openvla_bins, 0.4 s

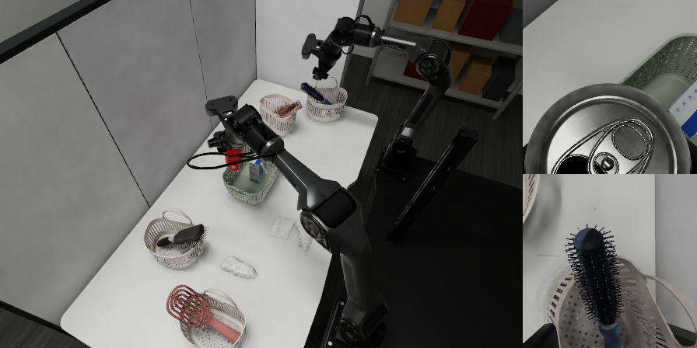R 208 -375 1111, -16 11 98, 39 -91 16, 63. L -79 -89 859, -20 8 98, 94 -27 22, 54. Camera 897, 0 -61 -79

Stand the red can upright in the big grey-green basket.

128 128 128 128 128 128 161 140 126 134 126 134 132 126
